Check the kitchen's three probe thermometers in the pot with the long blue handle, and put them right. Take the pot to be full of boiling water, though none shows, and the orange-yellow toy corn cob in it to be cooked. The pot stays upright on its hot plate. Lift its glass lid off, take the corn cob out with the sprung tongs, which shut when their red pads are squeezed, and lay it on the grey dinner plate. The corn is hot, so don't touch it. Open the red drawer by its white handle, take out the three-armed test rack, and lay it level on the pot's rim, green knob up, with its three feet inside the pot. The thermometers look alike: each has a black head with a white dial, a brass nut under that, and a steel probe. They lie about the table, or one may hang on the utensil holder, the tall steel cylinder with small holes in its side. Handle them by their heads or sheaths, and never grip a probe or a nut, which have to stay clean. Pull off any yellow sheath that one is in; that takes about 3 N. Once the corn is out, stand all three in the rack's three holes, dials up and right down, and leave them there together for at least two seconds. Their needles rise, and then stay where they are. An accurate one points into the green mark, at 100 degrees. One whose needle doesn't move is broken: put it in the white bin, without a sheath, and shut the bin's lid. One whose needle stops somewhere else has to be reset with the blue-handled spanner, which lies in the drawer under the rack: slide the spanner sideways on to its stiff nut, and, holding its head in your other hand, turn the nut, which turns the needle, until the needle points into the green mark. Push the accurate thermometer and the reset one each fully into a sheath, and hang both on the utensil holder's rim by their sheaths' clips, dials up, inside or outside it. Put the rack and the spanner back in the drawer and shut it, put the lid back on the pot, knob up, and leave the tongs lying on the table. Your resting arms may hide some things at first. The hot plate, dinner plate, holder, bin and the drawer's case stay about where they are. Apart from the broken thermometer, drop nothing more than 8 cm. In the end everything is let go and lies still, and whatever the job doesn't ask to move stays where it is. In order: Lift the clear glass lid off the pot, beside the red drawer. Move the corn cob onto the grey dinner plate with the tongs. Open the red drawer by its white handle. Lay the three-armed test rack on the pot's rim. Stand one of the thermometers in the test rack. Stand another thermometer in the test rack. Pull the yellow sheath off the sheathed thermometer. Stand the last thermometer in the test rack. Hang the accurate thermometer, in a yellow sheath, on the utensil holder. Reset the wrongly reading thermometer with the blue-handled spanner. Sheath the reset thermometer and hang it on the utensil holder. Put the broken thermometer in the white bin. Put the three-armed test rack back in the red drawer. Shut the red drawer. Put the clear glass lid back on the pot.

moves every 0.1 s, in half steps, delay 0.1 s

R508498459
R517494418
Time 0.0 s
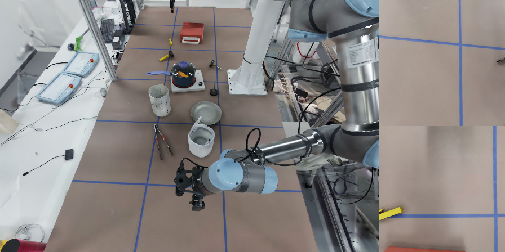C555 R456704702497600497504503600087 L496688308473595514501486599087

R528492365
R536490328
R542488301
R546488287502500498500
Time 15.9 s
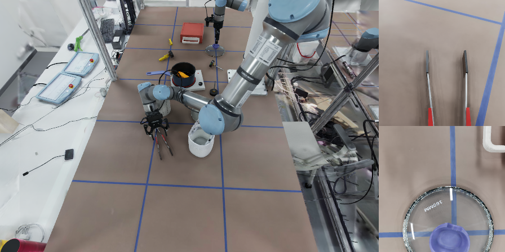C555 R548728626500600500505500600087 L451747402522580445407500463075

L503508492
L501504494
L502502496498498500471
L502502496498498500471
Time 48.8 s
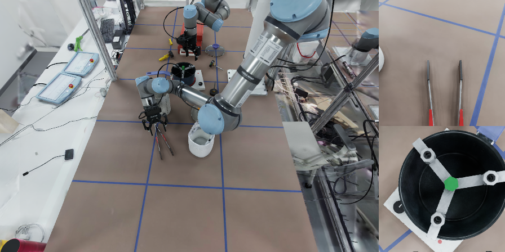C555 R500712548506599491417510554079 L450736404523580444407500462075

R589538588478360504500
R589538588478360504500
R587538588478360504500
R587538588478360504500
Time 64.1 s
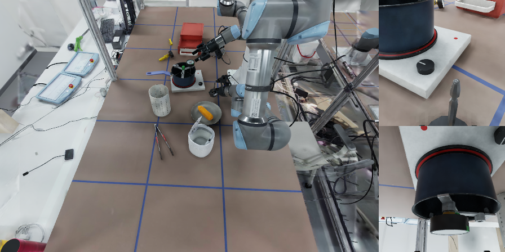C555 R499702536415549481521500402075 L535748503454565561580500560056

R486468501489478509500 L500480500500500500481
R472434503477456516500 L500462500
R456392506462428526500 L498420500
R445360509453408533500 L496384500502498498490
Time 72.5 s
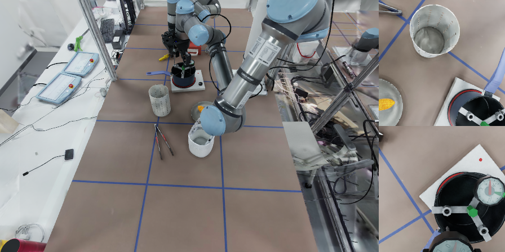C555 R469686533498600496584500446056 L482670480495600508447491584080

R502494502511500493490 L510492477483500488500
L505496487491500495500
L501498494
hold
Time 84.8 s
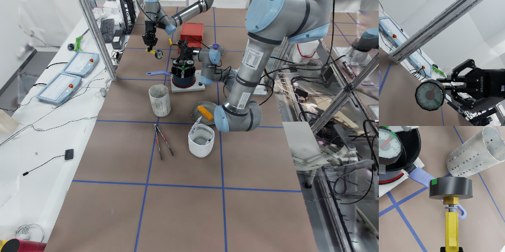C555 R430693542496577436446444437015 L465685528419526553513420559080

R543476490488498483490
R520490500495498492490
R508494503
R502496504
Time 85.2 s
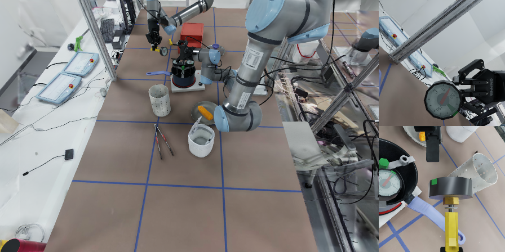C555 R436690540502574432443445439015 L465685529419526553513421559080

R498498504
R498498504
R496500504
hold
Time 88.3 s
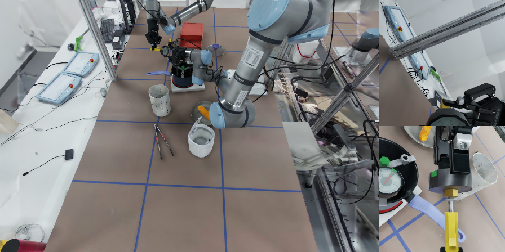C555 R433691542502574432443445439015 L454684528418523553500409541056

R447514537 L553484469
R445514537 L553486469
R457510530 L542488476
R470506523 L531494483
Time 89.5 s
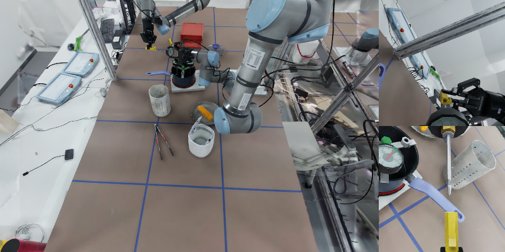C555 R425693548502574432443445439015 L462681524418523553500409541056

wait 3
L512502495494492478490
L523504490488484459490
L541506484482474433490
L554508477476466414490
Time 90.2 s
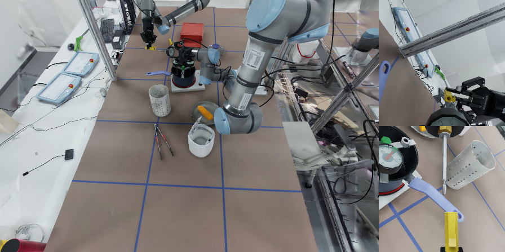C555 R425693548502574432443445439015 L464682524420533549490411543056

L562506470473458400490
L569506465470454394490
L575504461470452388490
L580504458467450385490
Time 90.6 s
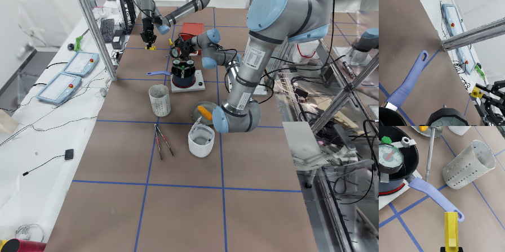C555 R425693548502574432443445439015 L471684522433567533451428549056

L584500458467448383490
L585498460467448385490
L579494467470452392490
L574494471471454400490
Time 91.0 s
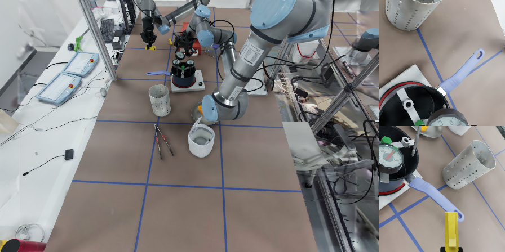C555 R425693548502574432443445439015 L480686517469595510415468543056

L552490481479466426490
L535490489487476451490
L518490494493486472490
L508492497497492486490
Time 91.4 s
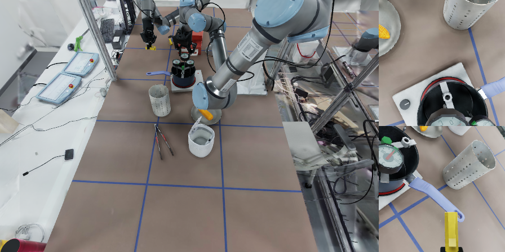C555 R425693548502574432443445439015 L487685515498600500405498532056

L502494498499496494490
L498496498
hold
hold
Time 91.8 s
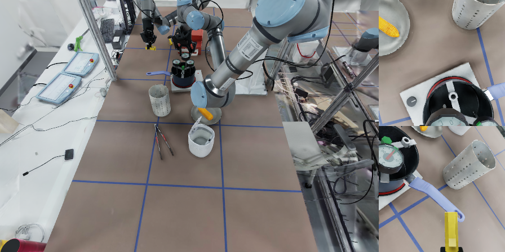C555 R425693548502574433443445439015 L487685515501600499405501530056

hold
hold
hold
hold
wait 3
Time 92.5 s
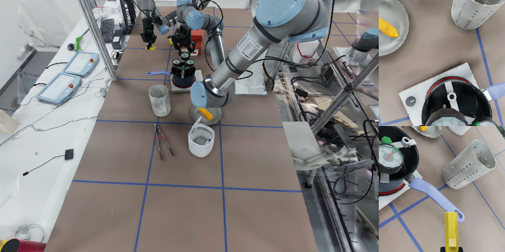C555 R425693548502574432443445439015 L486684515500600500405500530056

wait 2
L492508501
L482516500498500500490
L472522499
L463528495496502500490
L467528495
L473530494
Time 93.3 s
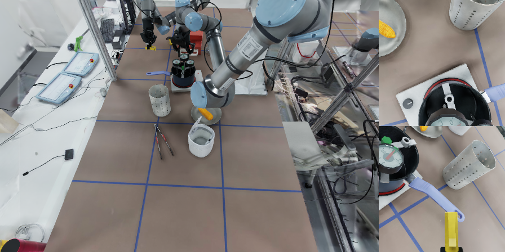C555 R425693548502574432443445439015 L484687515500600499405501531056

L482530498
L488532497
L492544497
L496556498
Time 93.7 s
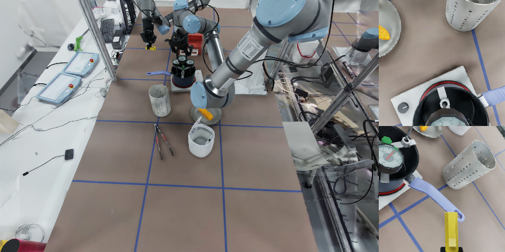C555 R425693548502574432443445439015 L482691514500600498405500531056

L500572500
L500584500
L500590500
L500594500
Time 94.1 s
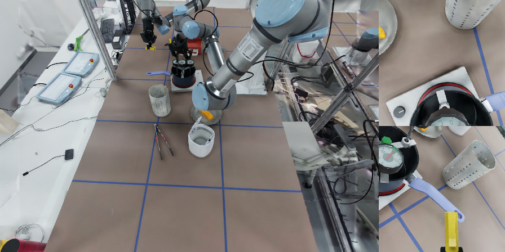C555 R425693548502574432443445439015 L482699514500600498405500531056

L500582500
L500572498
L500550498
L500532498
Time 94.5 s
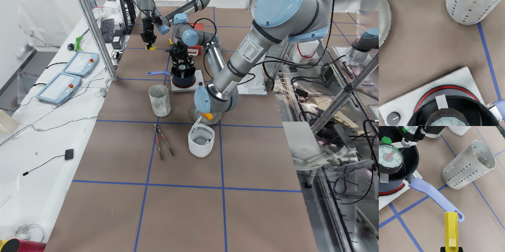C555 R425693548502574432443445439015 L482708514500600498405500531056

L500518500500498500520
L500510500500498500520
L500504500500498500520
L500502500500500500520
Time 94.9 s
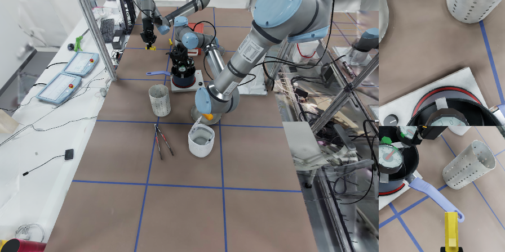C555 R425693548502574432443445439015 L482711514500600498405500531056

L500498500500500500520
L500498500500500500506
hold
hold
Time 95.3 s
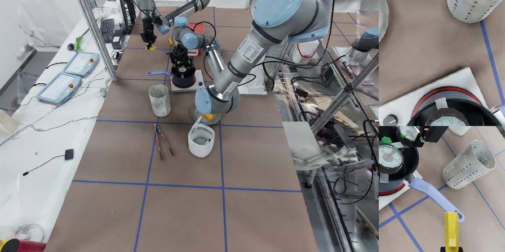C555 R425693548502574432443445439015 L482711514500600498405500531076

hold
hold
hold
hold
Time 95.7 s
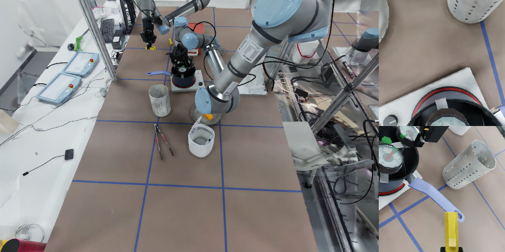C555 R425693548502574432443445439015 L482711514500600498405500530076

hold
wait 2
R503500536513516493490 L498462504500504500500
R508502570525534488490 L499424506500508500500
R515504619542554480490 L494412523500538500500
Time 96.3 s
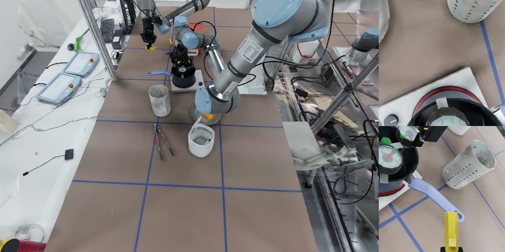C555 R425693549501575434441447439015 L482709515500600498405500531076

R519506657556570475490 L490412539500568500500
R525504682565582470490 L487430553500594500500
R530504698571586467490 L484446564500612500500
R533504706573590467490 L482460568500620498500
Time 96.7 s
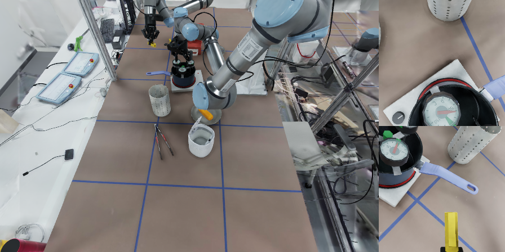C555 R427694567493589454420468450015 L481699520499600499418500557076

R536502710575592465490 L482470570500626498500
R534502698571586467490 L483474572500626498500
R533500686565580470490 L483476572500628498500
R525500638548558477490 L484478568500620498500
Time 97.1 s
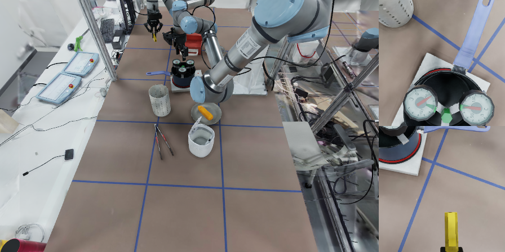C555 R430694590495599486403492477015 L479695528500600499458501591076

R519498593533538485490 L484478564500614498500
R511496551517522492490 L488484547500584498500
R504498526510512497490 L491490531500556500500
R501498512504506500490 L494494517500530500500
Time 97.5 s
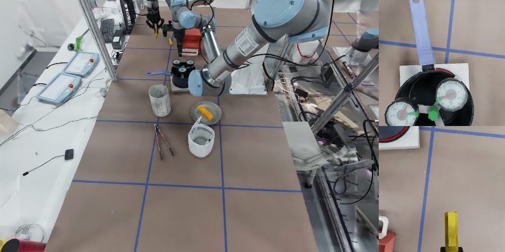C555 R432694601500600499400500492015 L478692535500600499500501600076

R501498506 L495498509500514500500
L496500504500506500500
hold
hold
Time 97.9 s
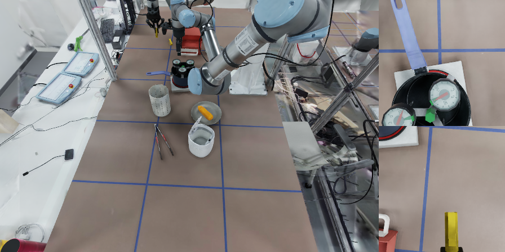C555 R432694602500600500400500494015 L477692536500600499506501600076

hold
hold
hold
hold
hold
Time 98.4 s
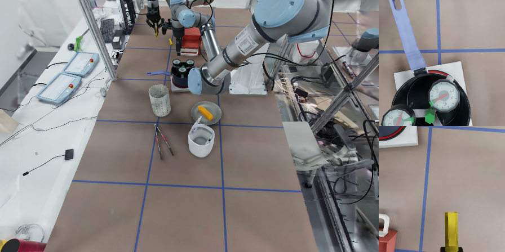C555 R432694602500600500400500494015 L477692537500600499506501600076

hold
L484528497
L466556497
L457580496
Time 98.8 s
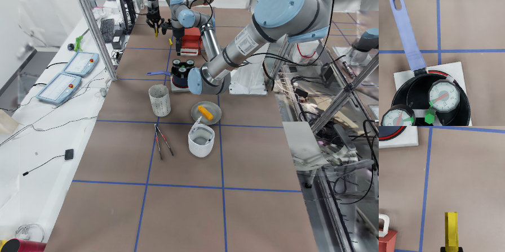C555 R432694602500600500400500494015 L476693537500600500506500600076

L453598494500498500500
L463596495
L473590494
L486572495
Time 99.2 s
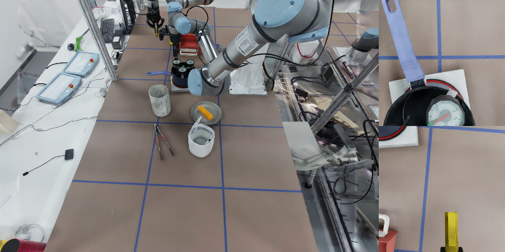C555 R432694602500600500400500494015 L471704536500600500505500600076

L496556498
L502542500
L504534500
L504524500
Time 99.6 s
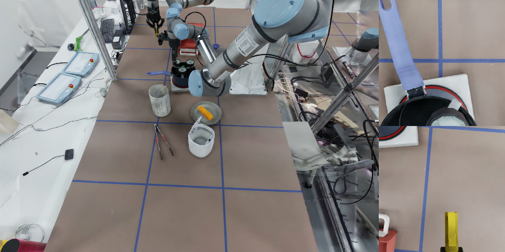C555 R432694602500600500400500494015 L470710536500600500505500600076

L504518500
L504512500
L506510499
L506506499500500500460
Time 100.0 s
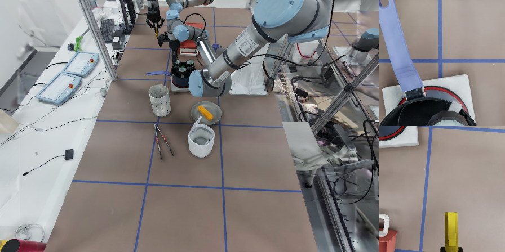C555 R432694602500600500400500494015 L470712536500600500505500600076

L504504500500500500460
L502502500500500500460
hold
L500496500500500500460
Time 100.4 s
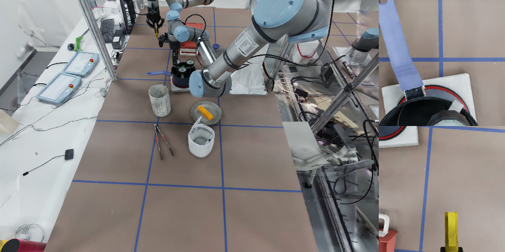C555 R432694602500600500400500494015 L470712536500600500505500600056

L500496500500500500460
L500498500500500500460
L502492500505500508460
L502486498512500517490
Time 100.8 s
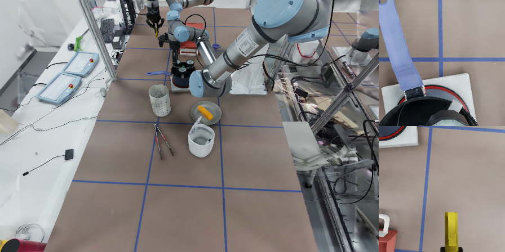C555 R432694602500600500400500494015 L470712536500600500505500600056

L504466498512500519490
L506448497512500519490
L506428497509500513490
L506412497505500508490
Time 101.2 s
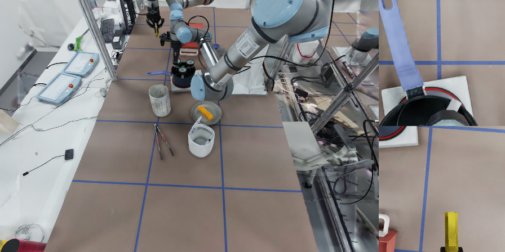C555 R432694602500600500400500494015 L471708536492600504505496600056

L506404495
L503396494
L502390496
L504388496
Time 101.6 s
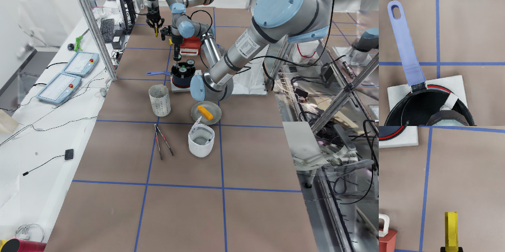C555 R432694602500600500400500494015 L472697535491599505505495600056

L502414496
L500438498
L498462498
L496478500
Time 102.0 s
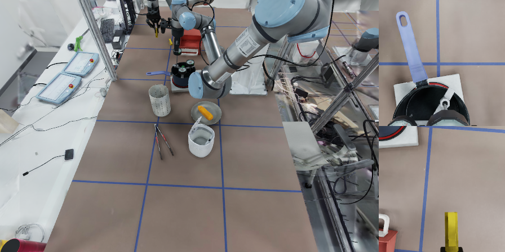C555 R432694602500600500400500494015 L473688535491599505505495600056

L496486500
L494490501
L496494500
L496496500
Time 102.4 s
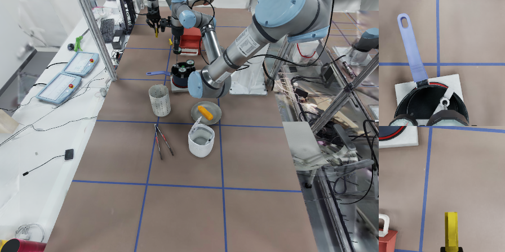C555 R432694602500600500400500494015 L473687535491599505505495600056

hold
hold
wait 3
R519510492476504502490 L497470506504508504490
R537520487450508507490 L491438515509516505490
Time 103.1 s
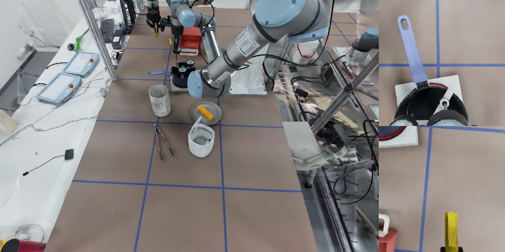C555 R432694602500600499400500494015 L472686535491599505505495600056

R556530479425512511490 L475432538521542514490
R555524485429512511490 L477442536521538514490
R561524482423512513490 L465454553530560521490
R559516488435510510490 L472474541524546516490
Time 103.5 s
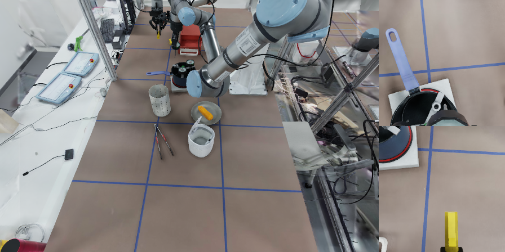C555 R438698598494596472400494499015 L470679539487598515520488597056

R559520486431510510490 L463480554532562521490
R558520493436510508490 L472488541524548516490
R561526488431510510490 L463490552532562521490
R557522491436510508490 L471492539524548518490
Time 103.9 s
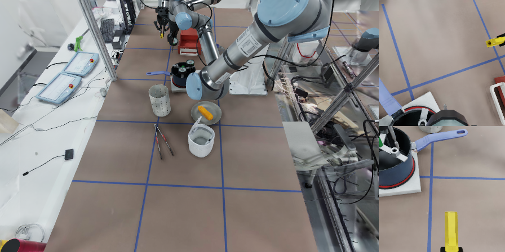C555 R444700596488584447401489506015 L466676545485594530542479588056

R565526488427510511490 L463490552532562521490
R571528487419512512490 L456488562537574527490
R557522491434510508490 L449484575545588532490
R544516496450508505490 L443482584549600536490
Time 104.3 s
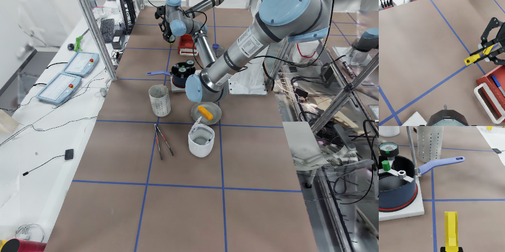C555 R450703594481564426402487514015 L461674552487587547567473570056

R530508499468504503490 L443482582549600536490
R518504502484502501490 L447480579547596534490
R510504503492502501490 L463484556536572525490
R504504502 L475490534524548518490
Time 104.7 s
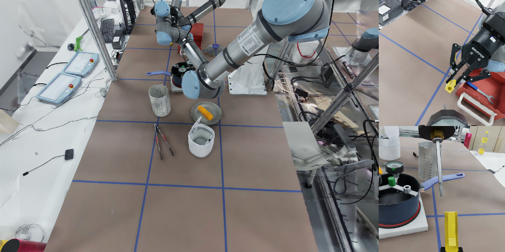C555 R454703594479554418402488517015 L454673563499575567591474531056

R502504502 L488494517513526511490
L493498507507512505490
L496498502502506502490
hold
